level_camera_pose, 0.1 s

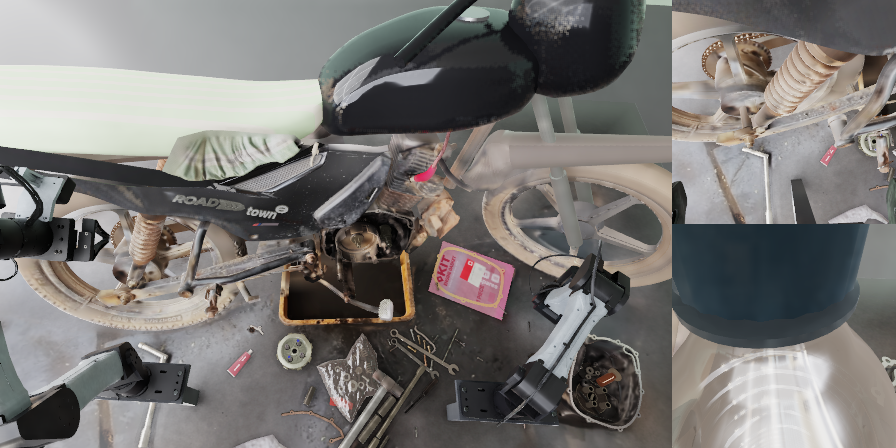R 820 1122 366, 96 29 -1, 0 -2 -100, 78. L -438 619 311, 4 88 48, 100 0 -8, 98. Camera 1325, 2 88 48, 100 -2 0
R705780341596529499500498400078 L390655328504588548600500492098

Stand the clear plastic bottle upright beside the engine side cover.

R705782342596529499500498400037 L401663327510592537596501472098
